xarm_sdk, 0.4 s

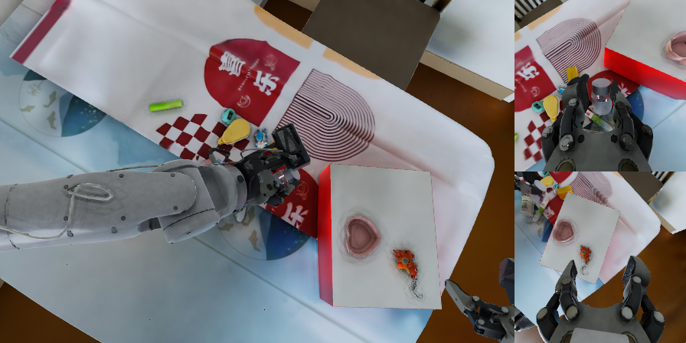R 527 -275 221, 50 53 -68, 73 -68 0, 87. L 547 53 132, 61 -45 -65, -59 -81 0, 33. Camera 395 42 754, 20 11 -97, 50 -87 0
right.set_servo_cartesian([527.5, -274.6, 221.4, 179.8, -46.8, 47.1])
right.set_gripper_position(611)
left.set_servo_cartesian([547.1, 53.3, 132.1, 179.7, -49.1, -35.8])
left.set_gripper_position(235)

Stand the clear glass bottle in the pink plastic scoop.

right.set_servo_cartesian([527.7, -275.6, 221.8, 180.0, -46.8, 46.9])
right.set_gripper_position(612)
left.set_servo_cartesian([537.3, 12.4, 152.8, 178.1, -61.5, -35.4])
left.set_gripper_position(195)
